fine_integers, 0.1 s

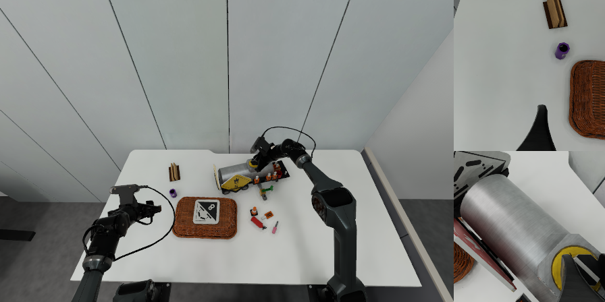R 519 -85 179, 32 56 -77, 87 -49 0, 24. L 257 342 255, 60 7 -79, 12 -99 0, 60. Camera -60 24 955, 63 2 -77, 1 -100 -2
51869,-8499,17933,-23057,-13446,-8408,2350,25705,34224,25521,-29381,-1750,-9972,5981

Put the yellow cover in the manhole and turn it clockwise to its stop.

51801,-8437,16978,-23101,-13491,-8238,0,25705,34223,25522,-29381,-1750,-9973,6012
